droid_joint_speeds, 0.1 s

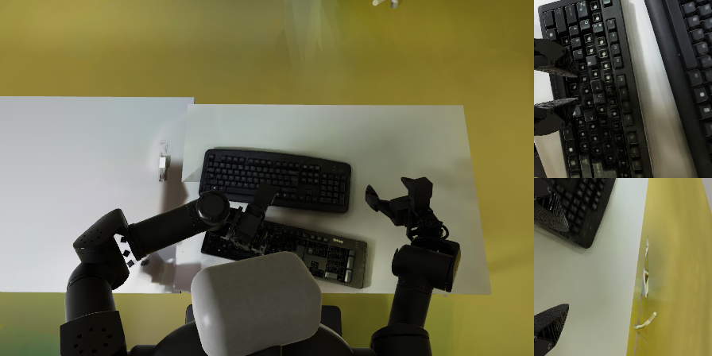R joints 7 -8 -19 -115 11 46 43, 479 -343 121, 77 21 -59, 25 -97 -2, 92. L joints -48 26 -76 -92 131 47 81, 304 30 47, 0 0 -100, -39 -92 -1, 28. Camera 69 -24 1301, 33 1 -94, 1 -100 -1

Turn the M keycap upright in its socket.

[0.00, 0.00, 0.00, 0.00, 0.00, 0.00, 0.00, 0.00, 0.18, -0.10, 0.05, -0.11, -0.04, -0.55, 0.28, 0.71]
